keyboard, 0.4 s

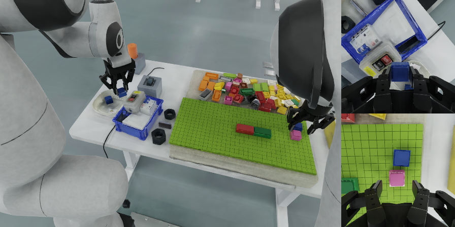R 470 618 491, 1 100 -1, 96 -1 -26, 53. L -196 572 654, 0 100 -2, -85 -1 -52, 30. Camera 679, 0 74 68, 100 0 0

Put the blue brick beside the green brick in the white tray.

L> a35 f51 w10 e3 x30
